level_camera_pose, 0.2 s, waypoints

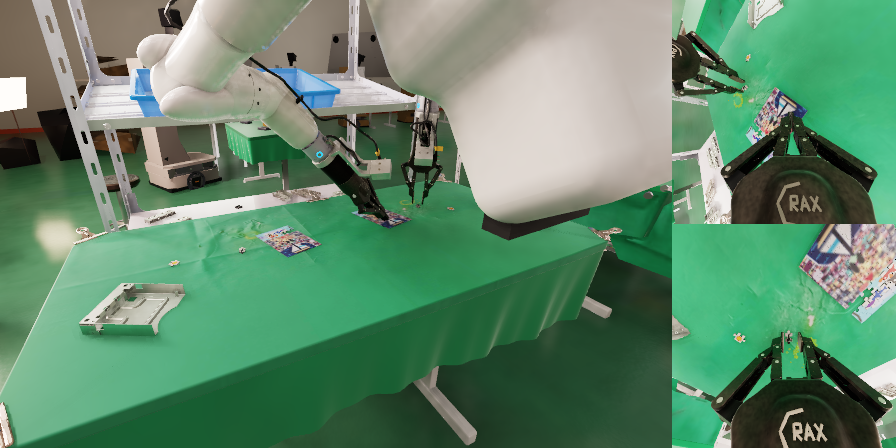R 252 356 996, -1 100 -1, -97 -1 23, 25. L 132 357 860, 62 73 31, -14 48 -86, 0. Camera 381, 0 40 92, 100 0 0
R563589499499600499403499523025 L533589465562573531486548414000

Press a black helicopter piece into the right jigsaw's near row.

R563589500499600499403499523026 L534589466563571531487549414000
